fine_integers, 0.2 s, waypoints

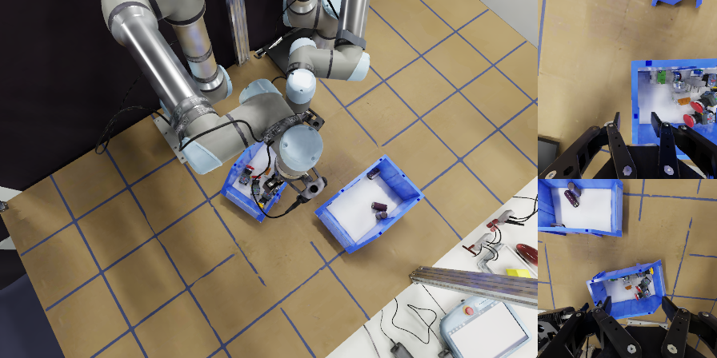R 473 -242 313, -11 4 -99, 9 -99 -5, 88. L 325 -94 154, 0 0 -100, 32 -95 0, 56. Camera 617 -404 1048, -21 16 -96, 58 81 0
47297,-24235,31272,-30932,-1478,1620,8760,32536,-9369,15424,30955,5165,-38,5630

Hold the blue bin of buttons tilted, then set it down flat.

47297,-24235,31273,-30932,-1477,1619,8760,32413,-9393,12147,30954,5215,-58,5688
